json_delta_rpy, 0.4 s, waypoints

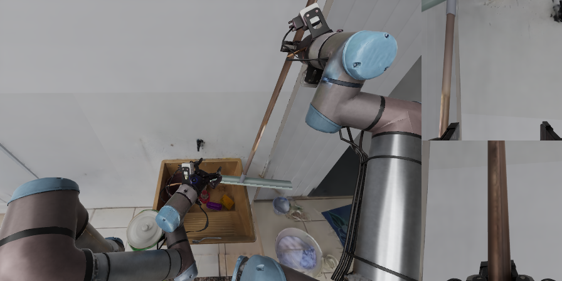R 569 -299 962, 96 1 -26, 1 100 8, 23. L 451 -45 519, 85 -51 -14, 52 85 5, 88. Camera -41 -12 1166, 70 -4 -71, -4 -100 2

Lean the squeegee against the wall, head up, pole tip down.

{"right": {"position": {"x": 2.4, "y": 90.6, "z": -19.7}, "rotation": {"roll": 0.8, "pitch": -0.4, "yaw": 0.4}, "grip": 0.00}, "left": {"position": {"x": 66.2, "y": -74.8, "z": -41.5}, "rotation": {"roll": -1.1, "pitch": -7.0, "yaw": -3.2}}}
